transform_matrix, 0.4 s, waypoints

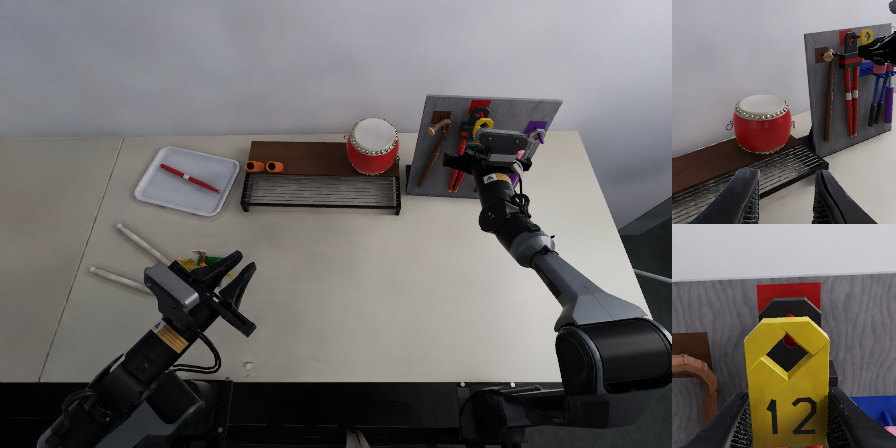R 494 -278 267, 97 -6 -24, -6 -100 0, 33. L 194 162 327, 81 -57 -11, -58 -81 -3, 22. Camera 0 0 850, 45 3 -89, 2 -100 -2
right matrix: 0.237 -0.059 0.970 0.494 -0.018 -0.998 -0.056 -0.278 0.971 -0.004 -0.238 0.267; gripper: 0.033
left matrix: 0.070 -0.579 0.812 0.194 -0.086 -0.815 -0.574 0.162 0.994 -0.030 -0.107 0.327; gripper: 0.022

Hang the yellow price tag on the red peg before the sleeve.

right matrix: 0.223 -0.069 0.972 0.495 -0.018 -0.998 -0.067 -0.281 0.975 -0.002 -0.224 0.270; gripper: 0.000
left matrix: 0.071 -0.576 0.815 0.194 -0.085 -0.817 -0.570 0.163 0.994 -0.029 -0.107 0.327
